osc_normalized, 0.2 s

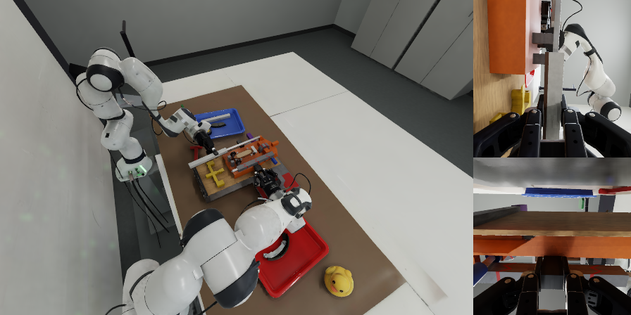R 586 -62 123, -2 100 1, -100 -2 -2, 25. L 417 93 151, 19 -98 -1, 5 0 100, 21. Camera 245 -528 951, 26 55 -79, 90 -43 0

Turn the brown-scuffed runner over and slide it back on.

[0.000, 0.000, 0.000, 0.000, 0.000, 0.000, 1.00, 0.082, 0.003, 0.000, 0.000, -0.003, -0.004, 1.00]
